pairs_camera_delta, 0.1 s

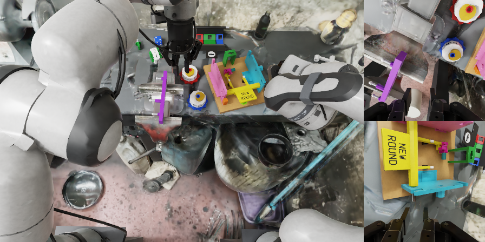R 342 -149 931, -13 -16 98, -21 -96 -18, 24. L -1 -164 828, 3 75 66, 90 -30 30, 32. Camera 922, 1 -39 -92

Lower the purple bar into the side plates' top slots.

R: position x=+0 y=+0 z=+0 rotation rx=+0.0 ry=+0.0 rz=+0.1 grip=+1 | L: position x=-21 y=-1 z=-4 rotation rx=-1.1 ry=+7.3 rz=+7.1 grip=-1
